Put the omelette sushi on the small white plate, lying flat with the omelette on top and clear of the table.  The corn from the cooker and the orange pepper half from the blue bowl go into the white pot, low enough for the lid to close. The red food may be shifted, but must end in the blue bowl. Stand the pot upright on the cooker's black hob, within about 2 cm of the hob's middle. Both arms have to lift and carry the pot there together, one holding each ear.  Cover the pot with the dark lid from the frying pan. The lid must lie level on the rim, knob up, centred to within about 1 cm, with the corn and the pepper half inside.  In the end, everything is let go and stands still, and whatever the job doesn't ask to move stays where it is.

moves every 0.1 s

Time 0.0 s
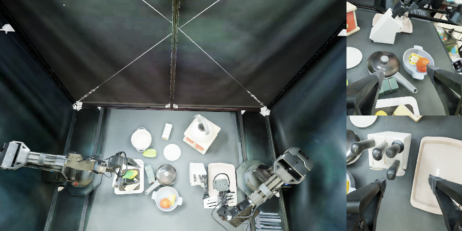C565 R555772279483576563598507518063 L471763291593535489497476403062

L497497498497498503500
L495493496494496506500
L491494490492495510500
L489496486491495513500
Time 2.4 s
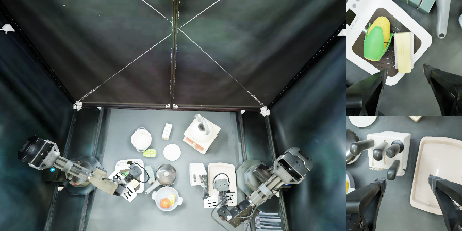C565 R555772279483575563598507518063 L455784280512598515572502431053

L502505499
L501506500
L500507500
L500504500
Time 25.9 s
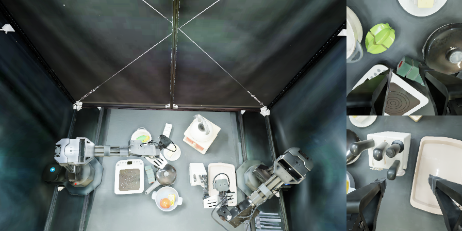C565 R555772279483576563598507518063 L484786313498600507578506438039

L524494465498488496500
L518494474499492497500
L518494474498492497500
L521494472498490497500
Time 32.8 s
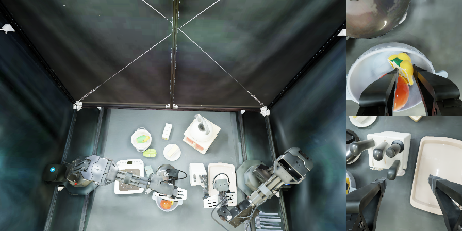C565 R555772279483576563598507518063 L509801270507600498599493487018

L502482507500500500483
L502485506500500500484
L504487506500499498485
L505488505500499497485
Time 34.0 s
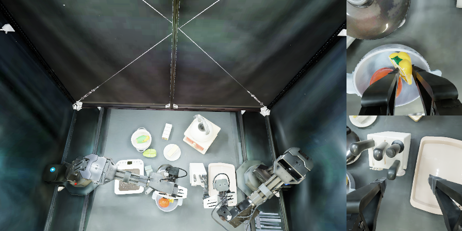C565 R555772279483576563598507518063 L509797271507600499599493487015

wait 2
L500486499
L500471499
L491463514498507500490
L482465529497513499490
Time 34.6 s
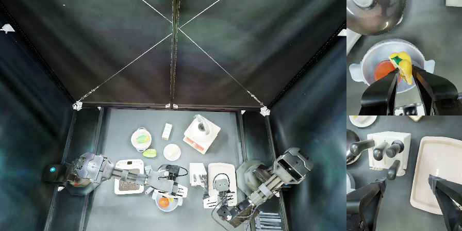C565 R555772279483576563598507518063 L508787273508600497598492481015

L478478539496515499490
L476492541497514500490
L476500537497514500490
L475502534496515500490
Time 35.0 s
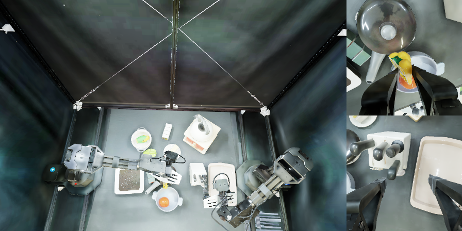C565 R555772279483576563598507518063 L502782288510599492592488464015

L476502534496515500490
L476502534496514500490
L476502534496514499490
L476502534496514499490
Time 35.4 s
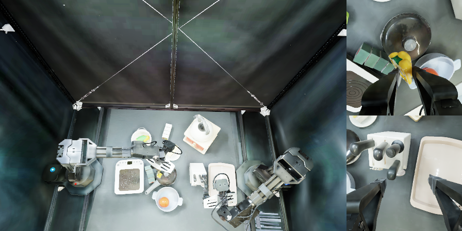C565 R555772279483576563598507518063 L494780301511598486583483447015

L476502533496514499490
L476503533496514499490
L475503533496514499490
L476503533496514499490
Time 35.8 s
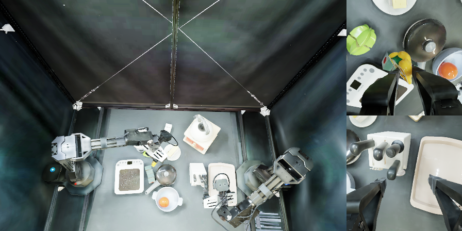C565 R555772279483576563598507518063 L487779314512597481571478433015

L476502532496514498490
L476502532496514498490
L476502532496514498490
L477503532495514498490
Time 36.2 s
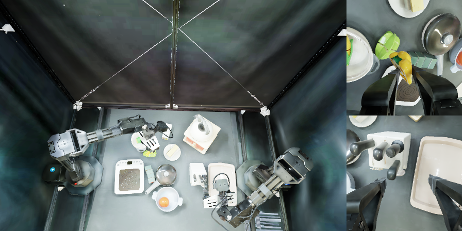C565 R555772279483576563598507518063 L479777327512596476556473422015

L477504530495513497490
L480504528495512497490
L487504517496508499490
L491508513497507499490
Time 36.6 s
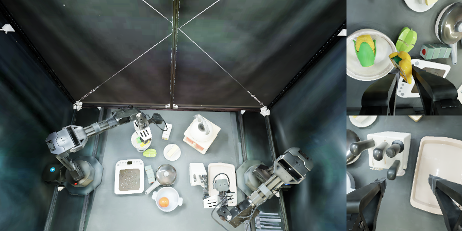C565 R555772279483576563598507518063 L473777337513595472545469416015

L494511512497507498490
L493513513496506499490
L494512509496504500490
L498514504497503500490
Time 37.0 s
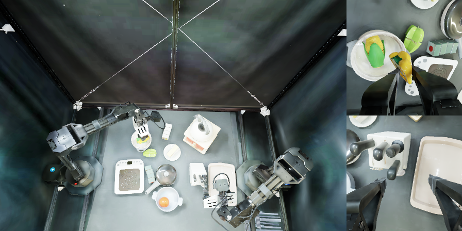C565 R555772279483576563598507518063 L470778342514594470538467414015

L501516499497502501490
L501518498497501501490
L500518497497501501490
L499519496497501502490
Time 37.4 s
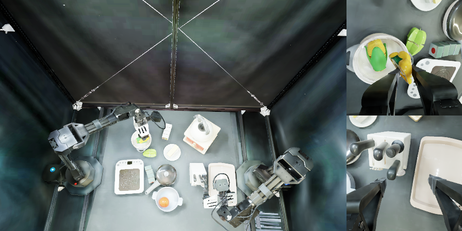C565 R555772279483576563598507518063 L471780343514594470537467413015

L498520496497501502490
L498518496497501502490
L498515496497501502490
L498513495497500502490
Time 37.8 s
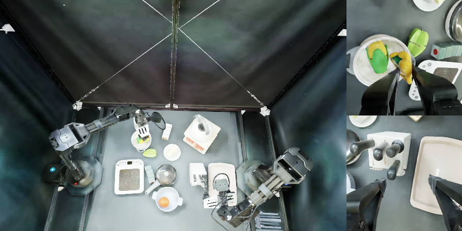C565 R555772279483576563598507518063 L471782343514595471537467413015

L498512495497500502490
L498511495497501502490
L498508496497501502490
L499505498
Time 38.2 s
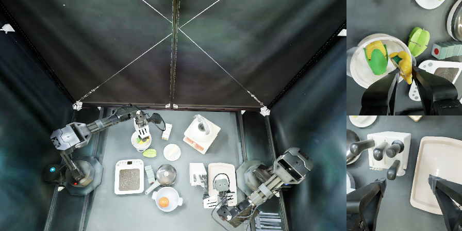C565 R555772279483576563598507518063 L470785342513594468537466414015

L499503498
hold
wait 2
L496509499
L492517498
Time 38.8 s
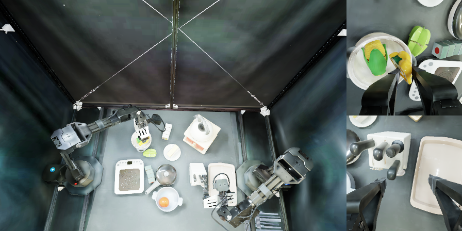C565 R555772279483576563598507518063 L469787341512594467537465414015

R501490491 L494524499
R502480482 L498526500
R494471487500495497482 L500524500
R486468496500491495482 L500520500
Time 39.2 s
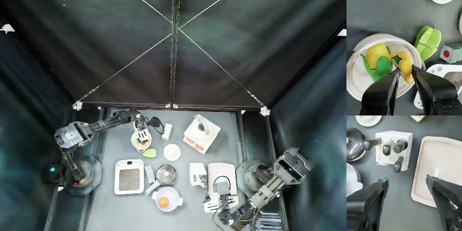C565 R554765275482576563597505522051 L468795341512594467537465414015

R482469504500490495490 L500518501
R476472513499490495500 L500512501
R472475518499488495500 L500507501
R470477521499488496500 L501504501
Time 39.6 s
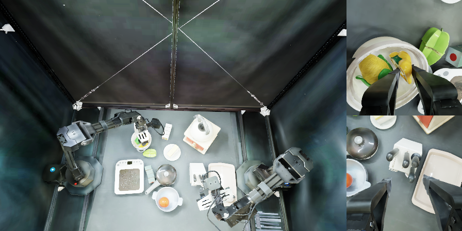C565 R545756279480578560593497536046 L468799341512594467537465414015

R467483521499488496500 L501502500
R465489522500487496500
R465494522500487496500
R464498522500487496500 L500500500500500500516
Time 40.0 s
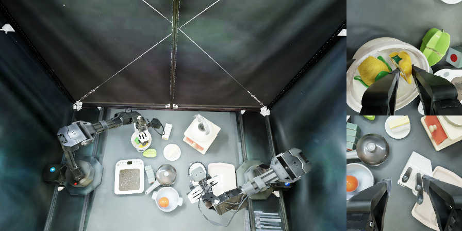C565 R534753287475579556585490551046 L468799341512594467537465414016

R464501521500487496500 L500500500500500500516
R463503522500487496500 L500500500500500500513
R463504521500487496500
R463504521500487497500
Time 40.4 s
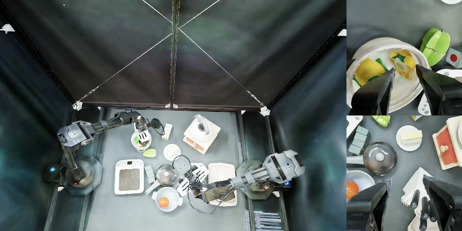C565 R521755295472581552574484565046 L469799341512594467537465414030

R463505521501487497500
R475502514500491499500
R475503513500491499500 L501491501
R470504515500489498500 L502482501
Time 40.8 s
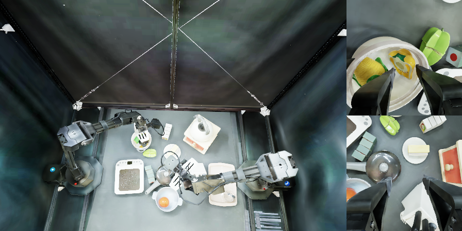C565 R512758301469581549564480574046 L468799340511594466537465414030

R465506520501487497500 L504474503
R475503515500492499500 L506476504
R475504514500492500500 L503473515502503497514
R470505515501488499500 L500470525502507497514
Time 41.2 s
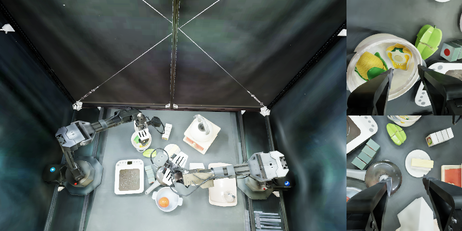C565 R502761307466582546552476582046 L468793342510593466534464413039

R465508519501486498500 L497466533501509498508
R466510521501487499500 L495473538501511498500
R467512519501487499500 L495481540500513499500
R467512517501487500500 L494486542499514499500
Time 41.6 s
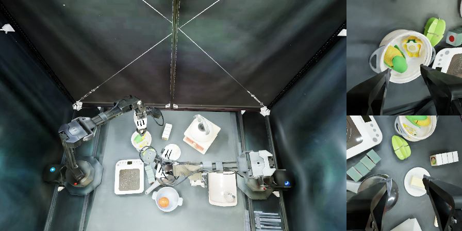C565 R491768314463583542536471589046 L466785355506593464520463409043

R477506511500491501500 L496490530499509499500
R478509511501491501500 L497493525500507499500
R476514512502489501500 L498495523500508499500
R472519514502487500500 L498496525500510498500
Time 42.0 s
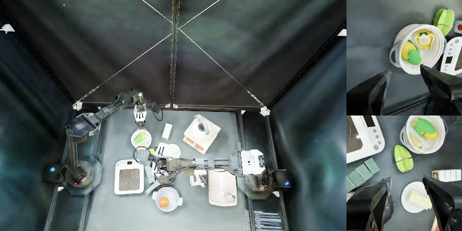C565 R483775318460583539522468592046 L464785363502592462509461408043

R481510511501492501500 L498496518500506499500
R481510510500492502500 L500504508
R479512509501491502500 L502510500
R479513510501491502500 L502512497
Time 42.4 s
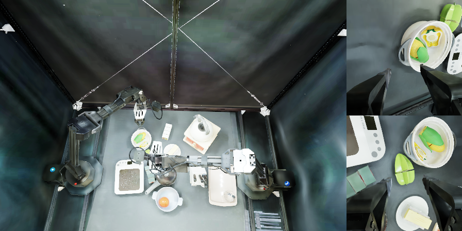C565 R478783322458583536510465593046 L463787366501592461506461408043

R482510510501494502500 L501508497
R484505508500496503500 L502502498
R486503506500496503500 L502499498
R489498504499497503500 L502498498
